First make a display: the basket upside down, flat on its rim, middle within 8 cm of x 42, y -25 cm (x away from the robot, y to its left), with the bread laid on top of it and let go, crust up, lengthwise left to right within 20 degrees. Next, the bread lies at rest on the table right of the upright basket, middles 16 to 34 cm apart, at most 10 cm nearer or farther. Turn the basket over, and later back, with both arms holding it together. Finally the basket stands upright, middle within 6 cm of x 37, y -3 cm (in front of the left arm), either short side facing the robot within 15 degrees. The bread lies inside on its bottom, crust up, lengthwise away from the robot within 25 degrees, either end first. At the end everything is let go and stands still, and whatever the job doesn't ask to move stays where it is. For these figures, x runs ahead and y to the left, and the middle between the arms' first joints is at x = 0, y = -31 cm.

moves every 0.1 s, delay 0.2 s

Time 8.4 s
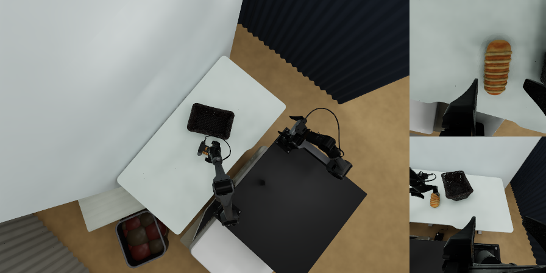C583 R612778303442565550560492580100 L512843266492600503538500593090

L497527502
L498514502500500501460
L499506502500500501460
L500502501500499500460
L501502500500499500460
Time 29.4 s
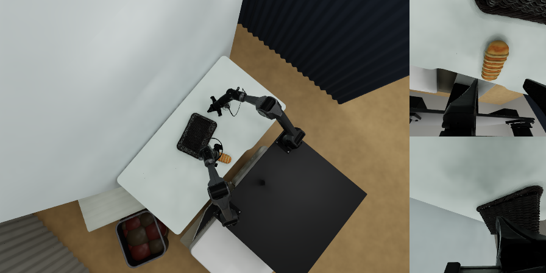C583 R506838335437572471539497408000 L525835260533594490531499595090

L498508501500503502500
L496503502501502502500
L496502502502502502500
L496503501501502502500
L496503501
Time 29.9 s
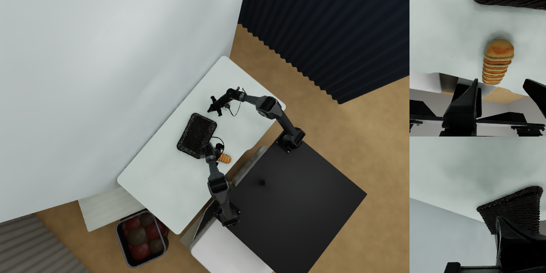C583 R506838335437572471539497408000 L526839260534593488533500594090

L497502501
L498501501
hold
hold
hold
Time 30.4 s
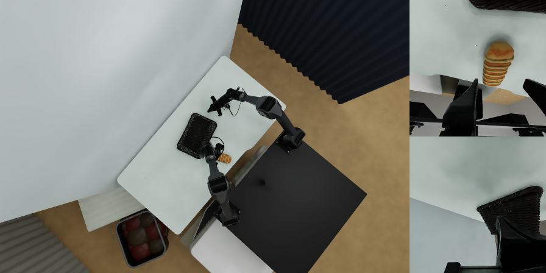C583 R506838335437572471539497408000 L525839260532594488535500594090

hold
L503506500
L505512499
L510526496
L514537493500501499500
L515535492
